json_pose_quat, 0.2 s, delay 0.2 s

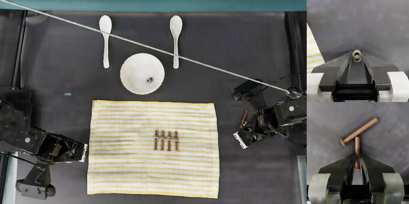R -23 -277 12, 0 0 -100, 54 -84 0, 4. L -90 263 12, -1 -1 -100, 14 99 -1, 14. Camera -162 6 797, 27 1 -96, 2 -100 -1
{"right": {"position": [-0.023, -0.277, 0.012], "rotation": [0.002, 0.960, 0.279, 0.001], "gripper": 0.004}, "left": {"position": [-0.090, 0.263, 0.012], "rotation": [0.004, -0.069, -0.998, 0.004], "gripper": 0.014}}

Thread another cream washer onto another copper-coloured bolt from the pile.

{"right": {"position": [-0.023, -0.271, 0.025], "rotation": [-0.008, 0.961, 0.278, 0.000], "gripper": 0.000}, "left": {"position": [-0.092, 0.256, 0.025], "rotation": [0.006, -0.068, -0.998, 0.015], "gripper": 0.000}}
